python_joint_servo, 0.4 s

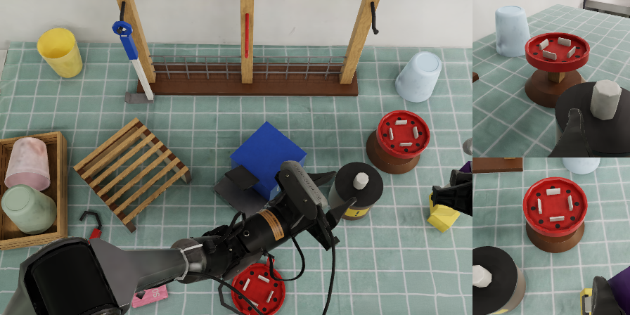R joints -8 54 -45 5 43 -8, 267 -321 202, 66 -5 -75, -6 -100 2, 30. L joints -59 111 -54 -4 -39 2, 280 -149 114, 52 -81 -26, -84 -54 1, 47. Camera -4 -1 862, 41 2 -91, 2 -100 -2
right.servo_j([-0.140, 0.934, -0.787, 0.089, 0.758, -0.142])
right.gripper.move(0.030)
left.servo_j([-1.023, 1.941, -0.944, -0.069, -0.680, 0.029])
left.gripper.move(0.047)

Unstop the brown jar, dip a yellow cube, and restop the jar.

right.servo_j([-0.145, 0.927, -0.778, 0.095, 0.743, -0.152])
right.gripper.move(0.023)
left.servo_j([-1.023, 1.948, -0.944, -0.075, -0.683, 0.035])
left.gripper.move(0.048)
